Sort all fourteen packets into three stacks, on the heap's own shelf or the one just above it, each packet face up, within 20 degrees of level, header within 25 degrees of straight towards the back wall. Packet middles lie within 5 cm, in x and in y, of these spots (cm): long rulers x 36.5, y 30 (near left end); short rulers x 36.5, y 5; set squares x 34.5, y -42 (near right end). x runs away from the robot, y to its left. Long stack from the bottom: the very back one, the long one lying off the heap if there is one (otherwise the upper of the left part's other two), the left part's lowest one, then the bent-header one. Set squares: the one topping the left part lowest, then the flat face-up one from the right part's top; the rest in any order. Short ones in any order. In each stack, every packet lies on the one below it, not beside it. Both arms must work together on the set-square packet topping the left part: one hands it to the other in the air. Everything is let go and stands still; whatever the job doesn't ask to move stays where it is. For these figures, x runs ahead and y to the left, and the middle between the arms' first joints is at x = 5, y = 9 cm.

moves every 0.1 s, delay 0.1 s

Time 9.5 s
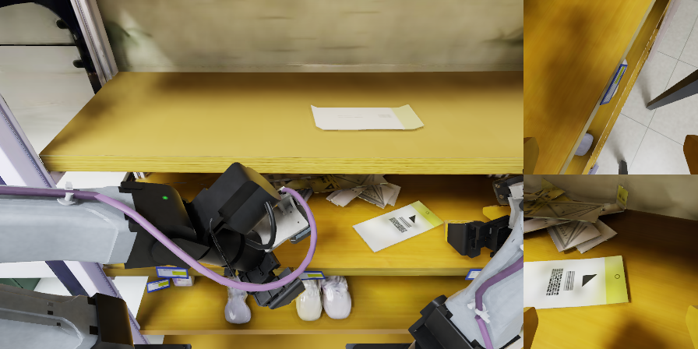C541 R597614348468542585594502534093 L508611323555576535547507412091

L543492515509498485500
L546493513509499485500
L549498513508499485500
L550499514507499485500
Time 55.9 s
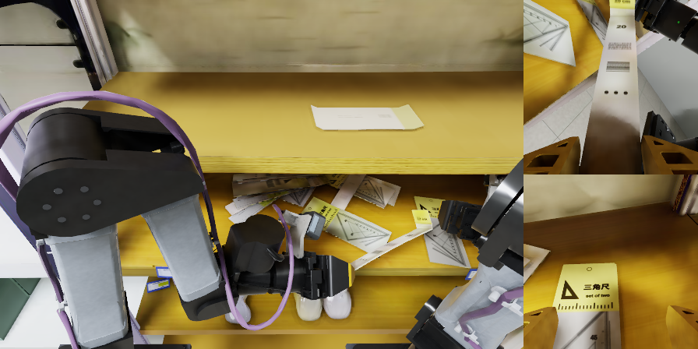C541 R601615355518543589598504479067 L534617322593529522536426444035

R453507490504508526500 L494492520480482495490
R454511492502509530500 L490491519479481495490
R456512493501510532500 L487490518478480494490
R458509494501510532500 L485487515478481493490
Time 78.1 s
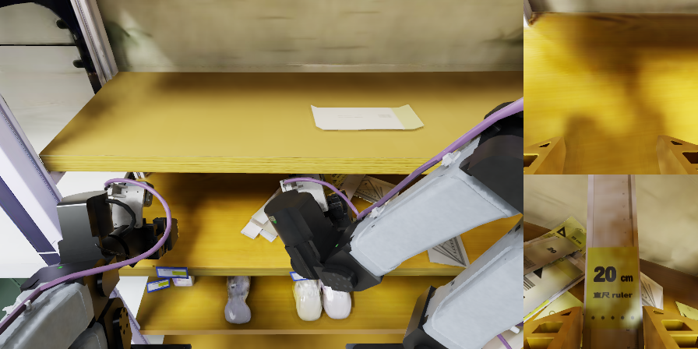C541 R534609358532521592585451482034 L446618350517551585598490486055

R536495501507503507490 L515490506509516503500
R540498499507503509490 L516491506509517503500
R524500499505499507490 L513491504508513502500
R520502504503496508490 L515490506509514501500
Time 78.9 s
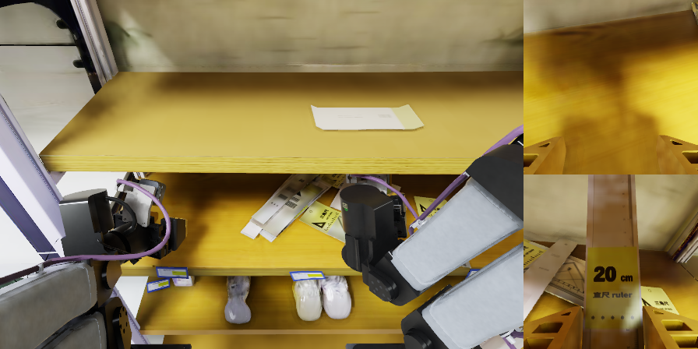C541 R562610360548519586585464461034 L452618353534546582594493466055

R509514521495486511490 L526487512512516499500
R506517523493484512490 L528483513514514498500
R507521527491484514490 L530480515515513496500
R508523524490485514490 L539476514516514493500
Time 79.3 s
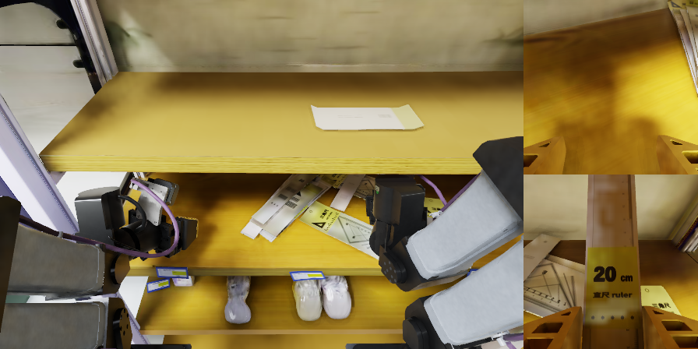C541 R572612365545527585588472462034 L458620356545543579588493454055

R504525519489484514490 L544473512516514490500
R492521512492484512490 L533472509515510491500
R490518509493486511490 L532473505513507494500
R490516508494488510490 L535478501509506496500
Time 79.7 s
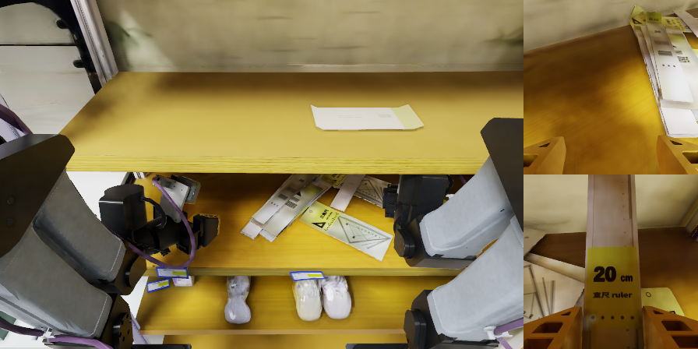C541 R579617369539538584592479467034 L470618358558534574581490442055

R495513508496490510490 L540488496504506497500
R497512507496491509490 L537499500498502501500
R496510507497491509490 L533506506495499504500
R493508506498492508490 L522503511496497504500
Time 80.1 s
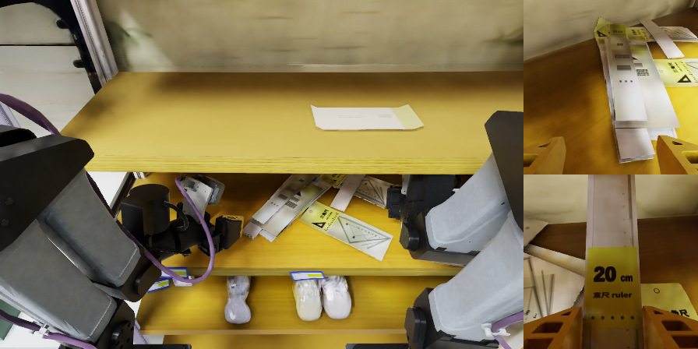C541 R581619371534544583594484470034 L484616355566531568574491433055

R493509505498492508490 L515509511494495506500
R495508505498492508490 L512514508493495507500
R498509505498493509490 L514515506493497507500
R498509505497493510490 L513513506494497507500
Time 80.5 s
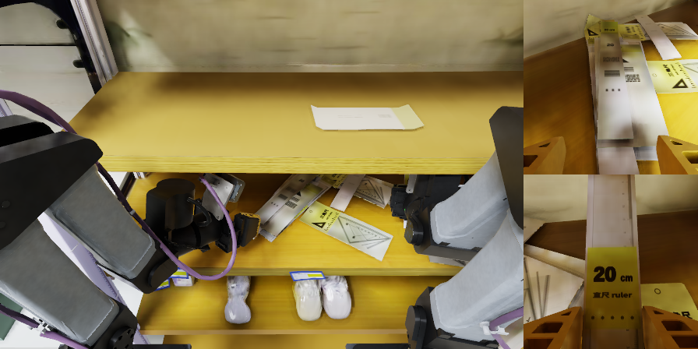C541 R583620371532547583595487471034 L491617356564536568574492434055

R494507506498492508490 L507509506495497505500
R491506505499492506490 L504505505497497504500
R489508505498492506490 L500504505497497503500
R490512504496493506490 L501502504498498502500
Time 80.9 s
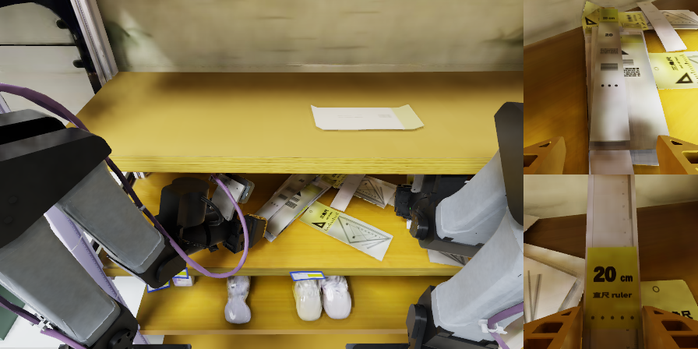C541 R584621371529550582595491471034 L493620357562541567576493435055

R491515503494494506490 L502500504
R491516502493495506490 L503498504
R491515501494495505490 L503498503
R491514501494495505490 L502499502
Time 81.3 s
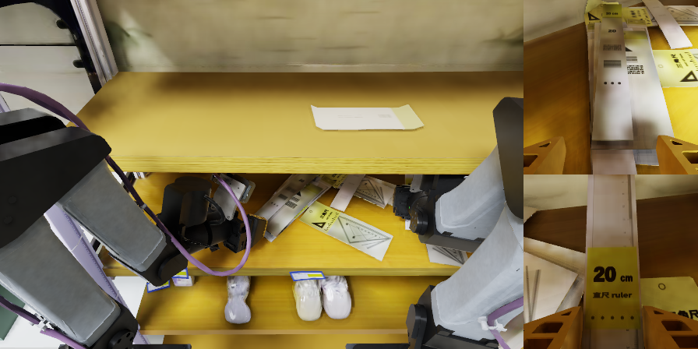C541 R584624372528554580596491473034 L493620357560543568577493436055

R491514500494495505490
R491514501494495505490
R491514501494495505490
R491513500495495505490
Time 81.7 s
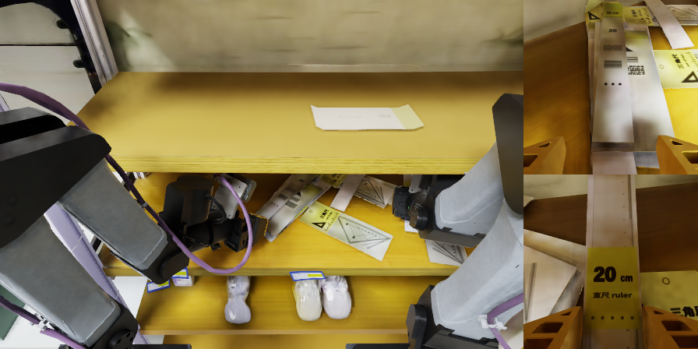C541 R584626372527558577596491473034 L493620358560543568577493436055

R491510500497495505490
R491508500498495504490
R491506501499495504490
R491506502499495504490
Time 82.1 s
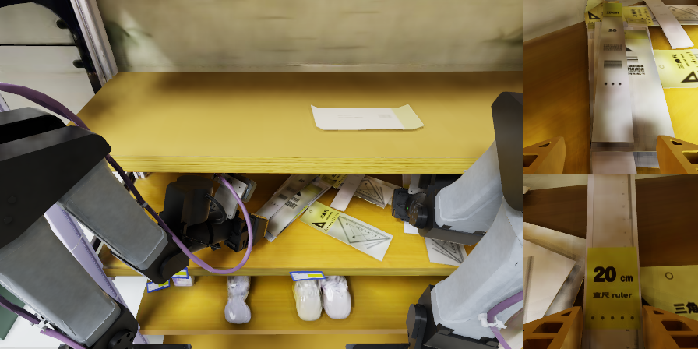C541 R584627372526560575596491473034 L493620358560543568577493436055

R491506502499495504490
R492505502499496504490
R493502502500496503490
R496500502501498502490
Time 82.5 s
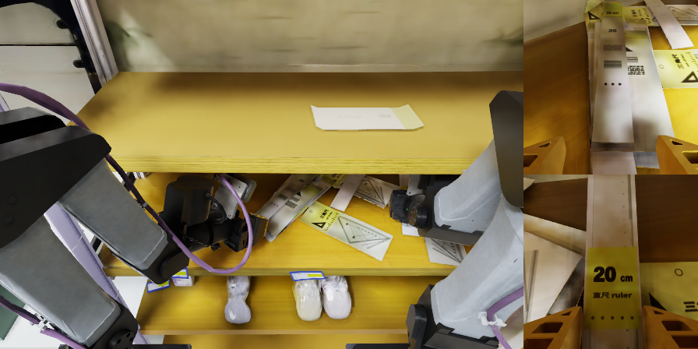C541 R582629372523562575597493476034 L493620358560543568577493436055

R498500501
hold
hold
hold
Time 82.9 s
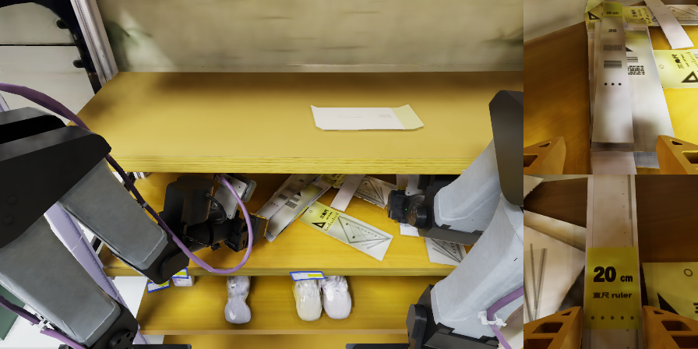C541 R581629372521562575597495477034 L493620358560543568577493436055

hold
R501500500 L505500504499501502500
R501502500 L509501507498502504500
R501502500 L510507508496502507500
L507517505493502510500
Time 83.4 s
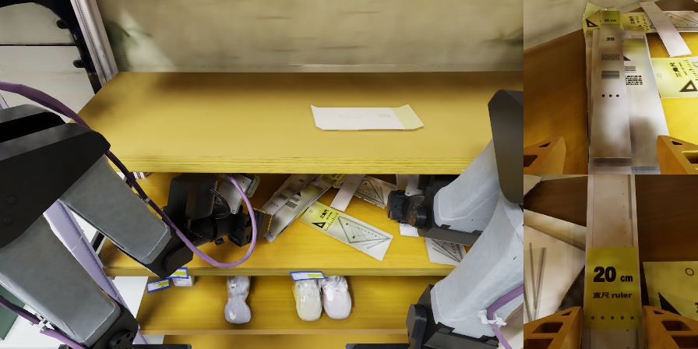C541 R581630372521562575597495477034 L496618360561542567576493435055

R501500499500500499514 L501526500493501511500
R501500499500500499512 L497530496493501509500
R501494499504500499509 L495528495495500507500
R501488499507500499500 L495522496497500505500
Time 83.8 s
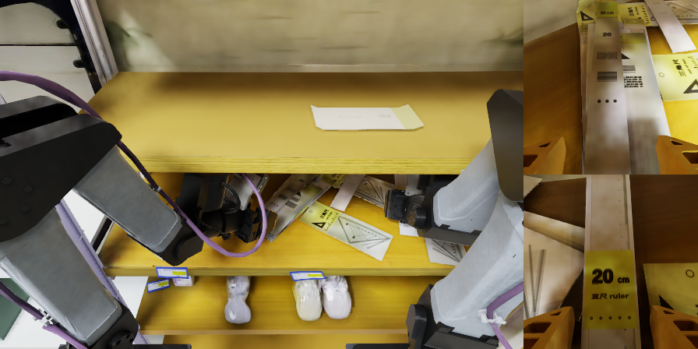C541 R582629373521562576597495477046 L498622362559549564576494435055

R500484498511500499500 L496514497499500504500
R499481497512499500500 L497508498
R499481499511499500500 L497504499
R500477501512499499500 L497505499
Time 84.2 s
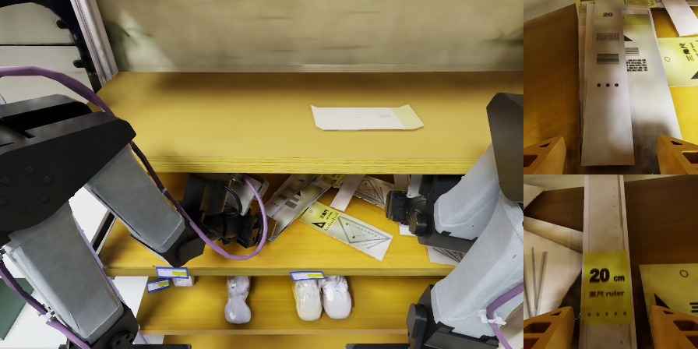C541 R582628372521557579597496477046 L498625361558552563576494435055

R499478500512499499500 L497505499
R498481498511499499500 L497505499
R499484499509499500500 L497505498
R499483500510499500500 L497504498
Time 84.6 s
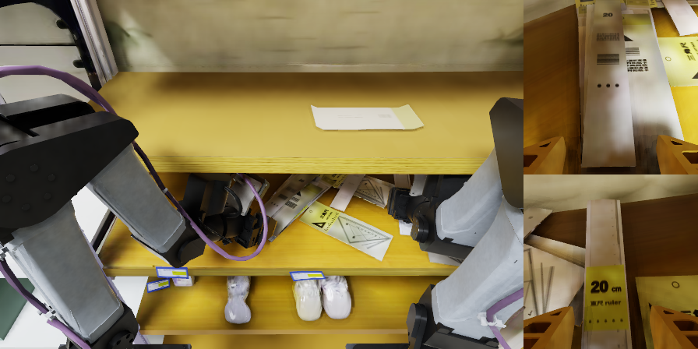C541 R582624372521550584597498477046 L498625361558552563576495435055

R499482499510500500500 L497504497
R498482497511499499500 L498503497
R498484497509499499500 L498502498
R499486499507499499500
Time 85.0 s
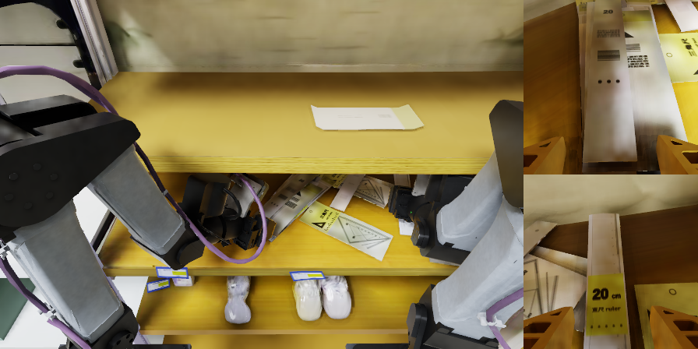C541 R582622372521545587597500477046 L497626361557552564576496435055

R499488500506499499500
R499490499505500500500
R499492498504500500500
R499494497
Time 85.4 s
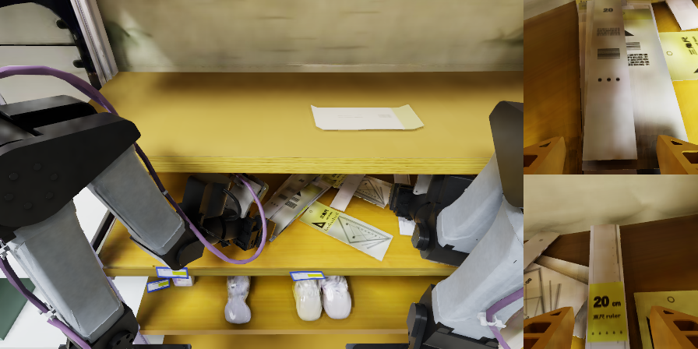C541 R582620372521541589597500477046 L497626361557552563576496435055

R499495498
R500495499
R500498500
hold
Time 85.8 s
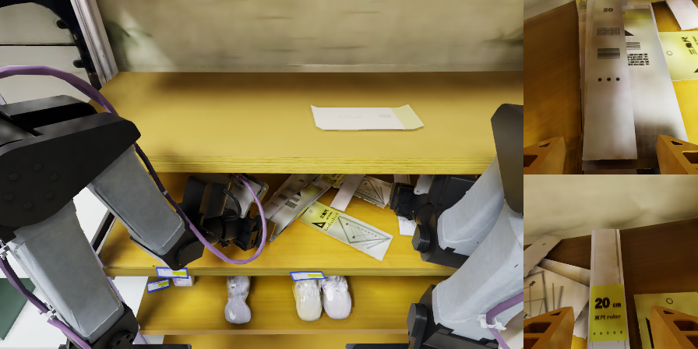C541 R582618372521539590597501477046 L497626361557552563576496435055

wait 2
L501501501
L501503501
L501503501
L501502501
hold
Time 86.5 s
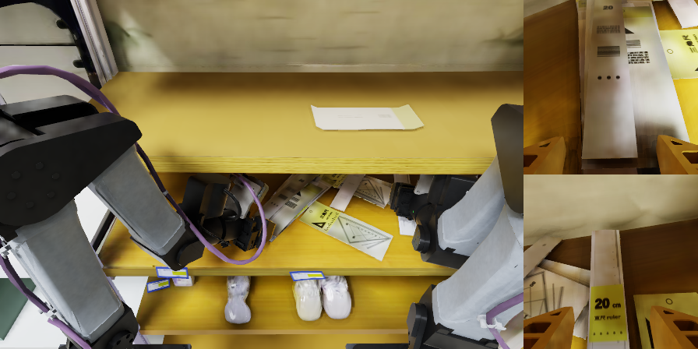C541 R582618372521539590597501477046 L497627360557553563576496435055

hold
L501500502501500499473
L501500502501500499473
L501499501501500499485
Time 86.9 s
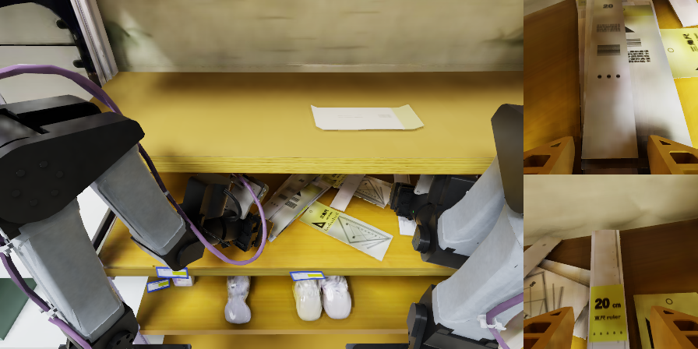C541 R582618372521539590597501477046 L497627361557553563576496435039

L501498500500500500494
L500499500500500500494
L500499500500500500494
L500499500500500500504
hold
L500493500502500498500
L500487500504500496500
L500481500506500495500
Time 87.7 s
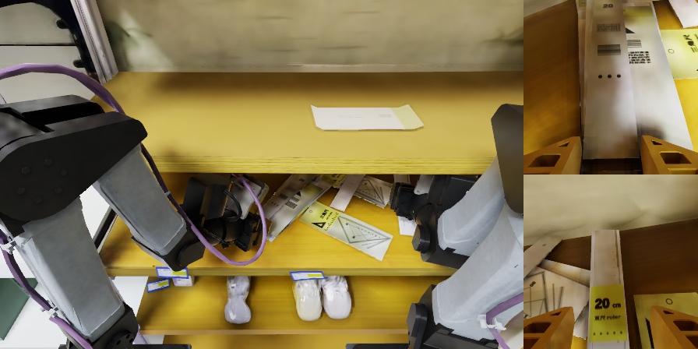C541 R582618372521539590597501477046 L497627361557552563576496435034

L501474501507500494500
L506475498507500494500
L509481494505500495500
L510489489502500497500
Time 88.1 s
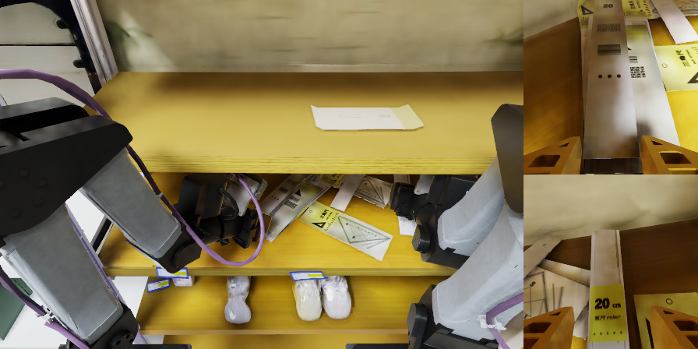C541 R582618372521539590597501477046 L497623361559547566576497435034

L509492489
L507491492502498498500
L503494495501498498500
L501496495
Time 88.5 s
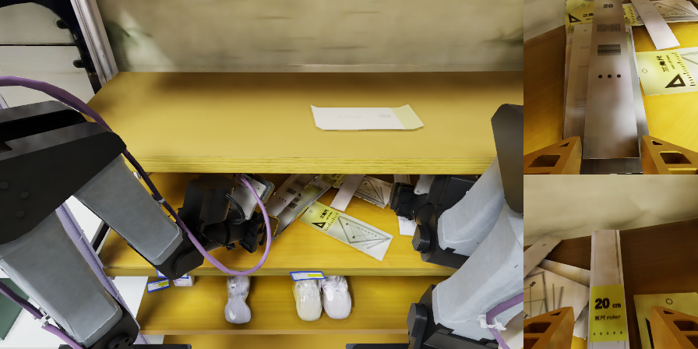C541 R582618372521539590597501477046 L501621357561545565574497433034

L502495495
L505493494
L505493494
L502494496
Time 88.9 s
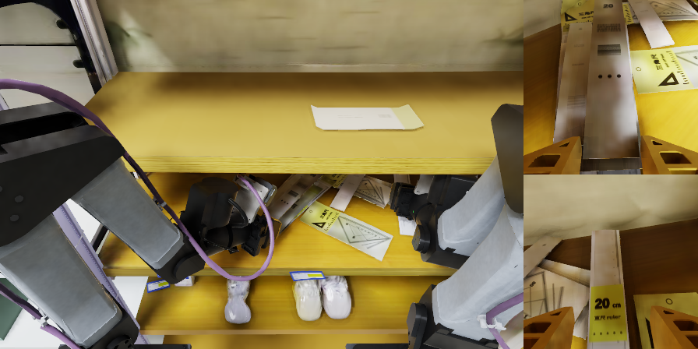C541 R582618372521539590597501477046 L502621355560545566574497433034

L500496498
L499497498
L499498498
L499498498
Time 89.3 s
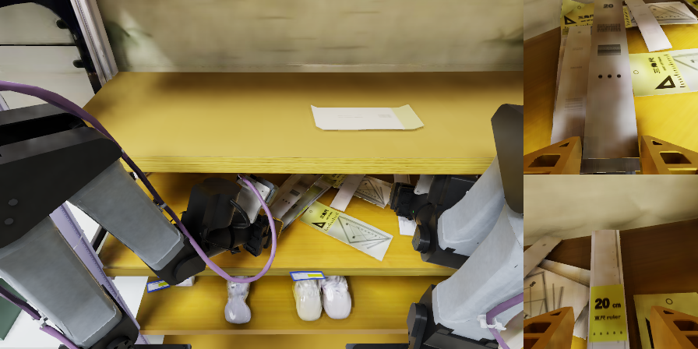C541 R582618372521539590597501477046 L503620355560545566575497434034

L499497498
L500497499
hold
L499502499
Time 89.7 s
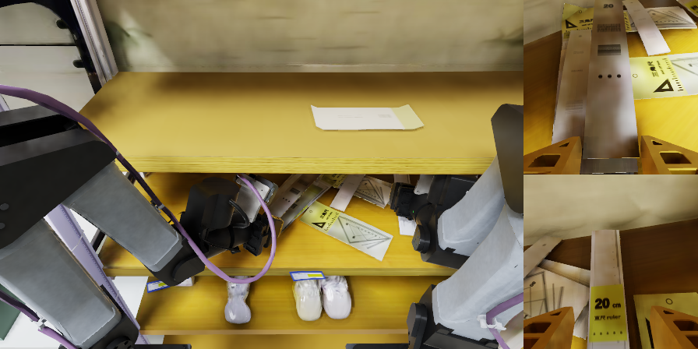C541 R582618372521539590597501477046 L503619355560543567575497434034

L499503499
L499503499
L499502499
hold
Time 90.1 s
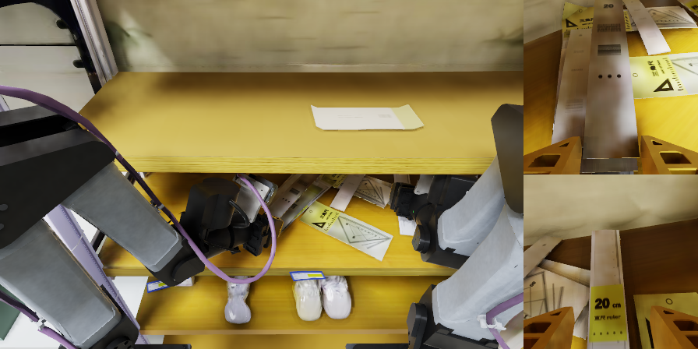C541 R582618372521539590597501477046 L502619355560544567575496434034

hold
hold
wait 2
L502497497501500499500
L503494495501499497500
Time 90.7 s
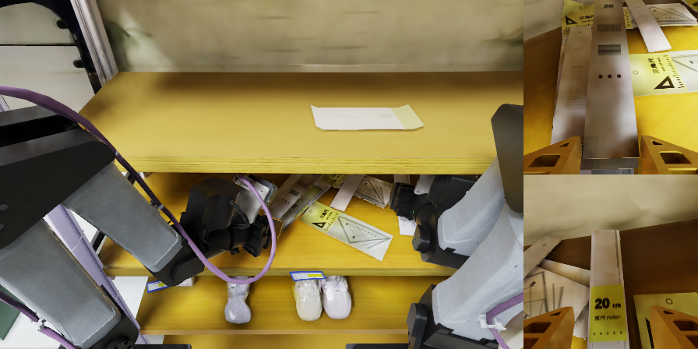C541 R582618372521539590597501477046 L502620354560544567575497434034

L504491491501499495500
L505488491501498493500
L506484489500498489500
L507481487500497486500
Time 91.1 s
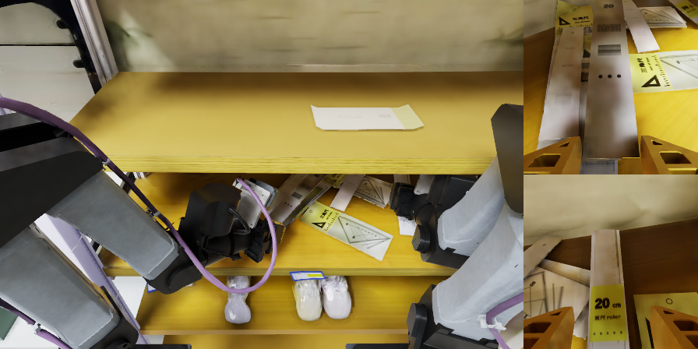C541 R582618372521539590597501477046 L504618350562543566575494434034

L507478487498496483500
L508475488497496480500
L508475492494495478500
L508477493491495477500
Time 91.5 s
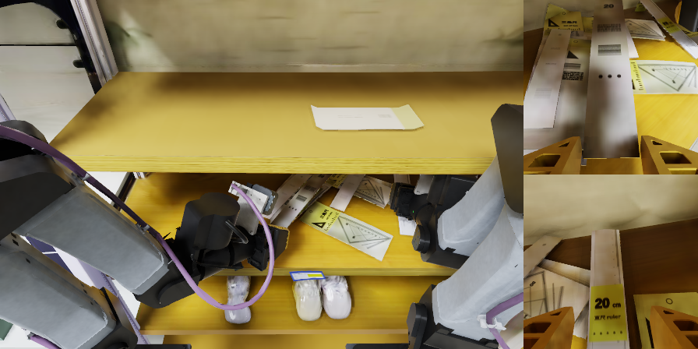C541 R582618372521539590597501477046 L506615345566538565574482436034

L509481496488495477500
L509484498486495477500
L510487501484495477500
L511488501482496476500
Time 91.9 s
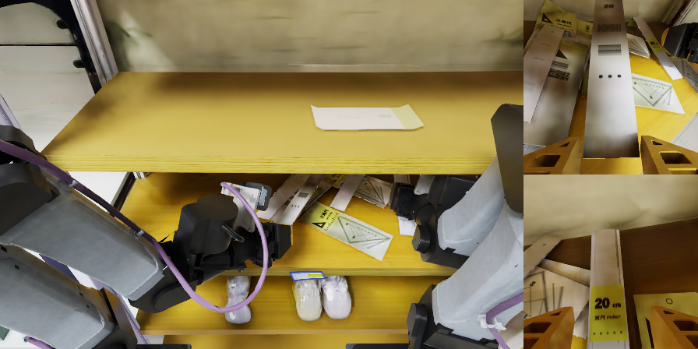C541 R582618372521539590597501477046 L507612343569534564572460444034

L513488500481498476500
L515489500480499476500
L516488498481499476500
L518486497481500475500
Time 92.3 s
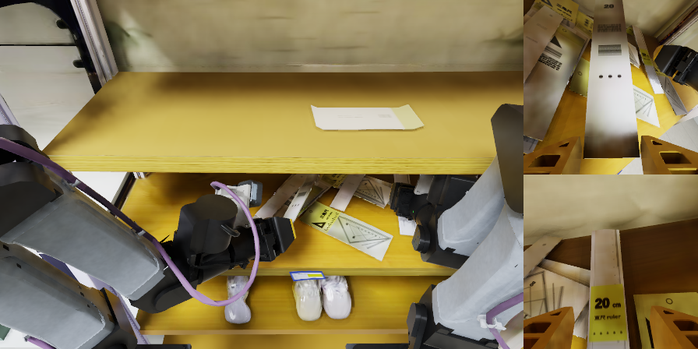C541 R582618372521539590597501477046 L509612342571532563565437458034

L518483497482500475500
L518481496482500474500
L518479495483500474500
L518479494483501474500
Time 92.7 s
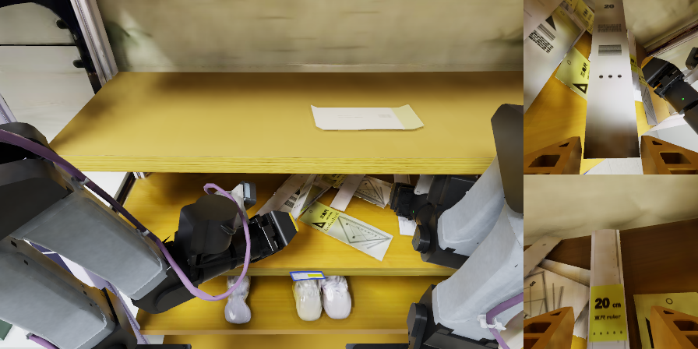C541 R582618372521539590597501477046 L511610341574529561552418475034

L516479494482501474500
L514479494482501475500
R493497497504501498522 L513479494481501476500
R487493495508502497522 L512479494481501476500
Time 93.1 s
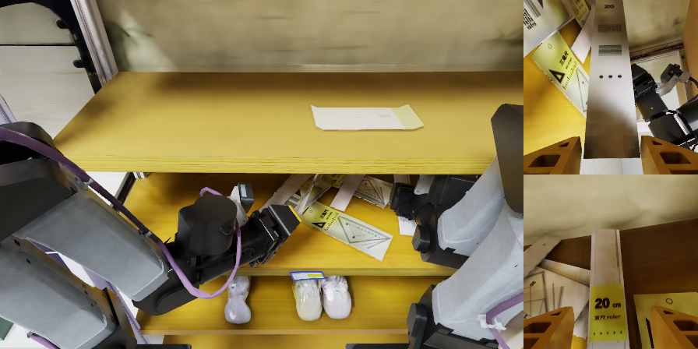C541 R582618372521539590597501477050 L513607339578523559533406493034

R476486494514503499512 L511479494481501477500
R471474496520505501500 L511478495482502477500
R480469500520507502500 L510479496487502481500
R481468501519509508500 L511482496487502482500
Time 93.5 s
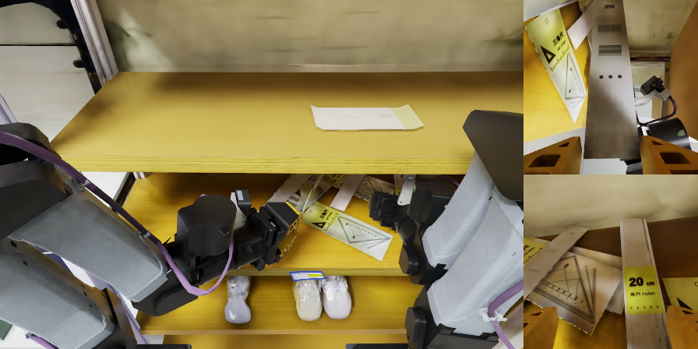C541 R571620368518534592598502481067 L514606338579521557516402513034

R478471502517510515500 L511483496485502482500
R480480500513508514500 L511483496488503484500
R482487495509510518500 L512487496486502484500
R483490492506512521500 L514489496484502484500
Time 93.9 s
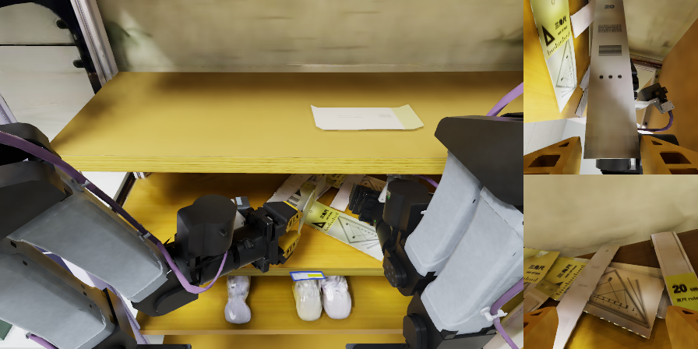C541 R561615369516525595597515480067 L515605338580520556504404529034

R480494487504511525500 L513489497488502487500
R482499483501511526500 L511490499493503490500
R489504480497511526500 L511490500498503493500
R490507478495510525500 L511490500500504495500
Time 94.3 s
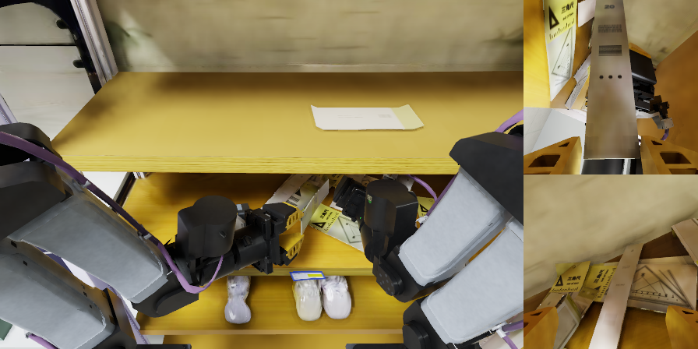C541 R552611367514522597591536478067 L515605337581520555495408540034

R492506478495508525500 L510491500501504496500
R492508478494507525500 L510491500501504496500
R493509480493505524500 L508491500501503497500
R493507482494504524500 L506491501502502497500
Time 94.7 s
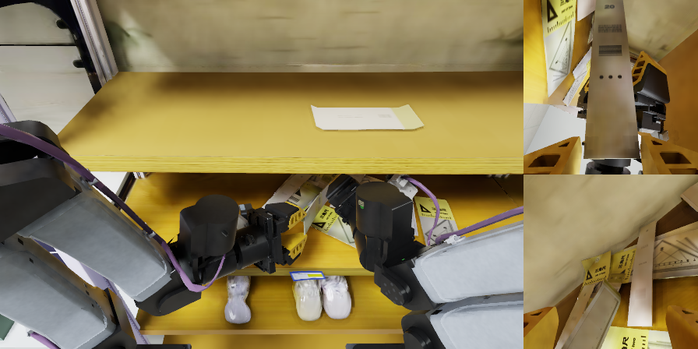C541 R546608361509525596574563477067 L517604336583519553494409542034

R493506485493503523500 L503494501
R491504487493501523500 L501497501
R488501490493500524500
R483497493494498525500
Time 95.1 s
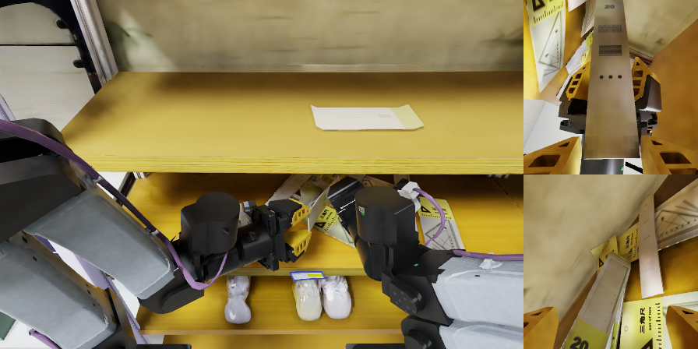C541 R543609356503529596556579474067 L518602336584516552492409541034

R479495495494497526500
R478494496493497527500
R479495495493498526500
R481494495493498524500
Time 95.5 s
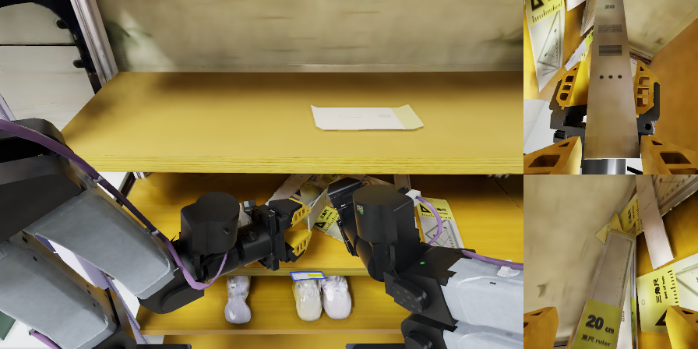C541 R538609354494535594535588470067 L519602336584515552492409540034

R484495495495498519500
R488495495495499516500
R489495494496499514500
R489494494496499514500
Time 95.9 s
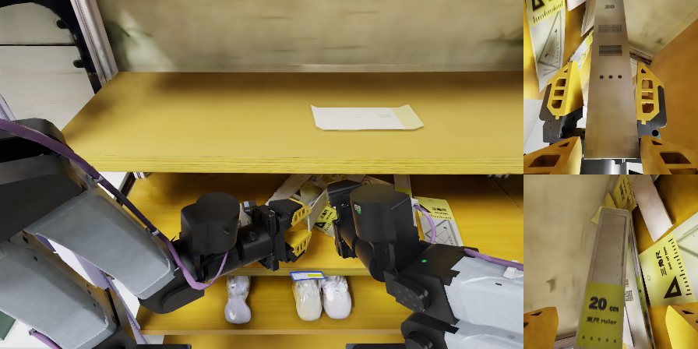C541 R535610353487539591519591464067 L519602336584516552492409540034

R489494494496499513500
R491494495497499511500
R493493496498499507500
R495492498499499505500
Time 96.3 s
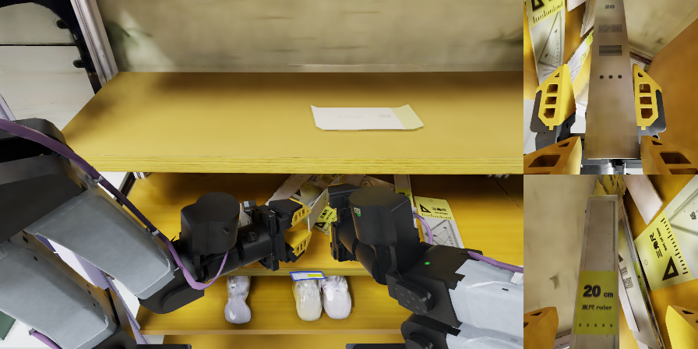C541 R533611351483540590508591460067 L519602336584516552492409540034

R496492499
R496492500
R497491500
R497491501
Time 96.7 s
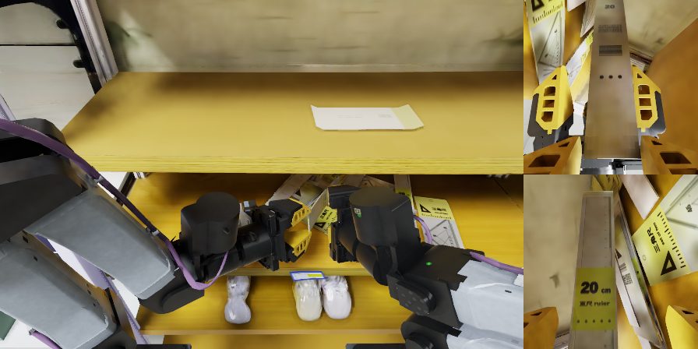C541 R532611351481541589506591459067 L519602336584516552492409540034

R498493500
R499497500
hold
hold
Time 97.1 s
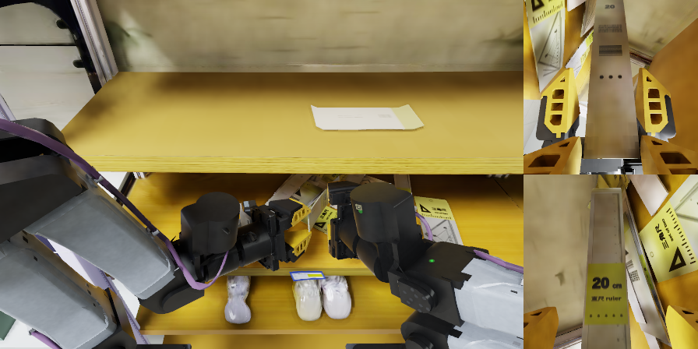C541 R532609351481540589505591460067 L519602336584516552492409540034

hold
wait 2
R496499504501501499500
R493498506
R494496507
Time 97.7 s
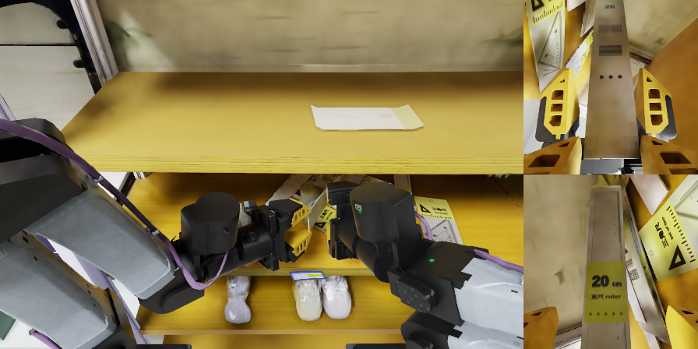C541 R531609350479541589506591459067 L519602336584516552492409540034

R496495508503504500500
R497493509504505501500
R497492509505504502500
R498494509504505502500
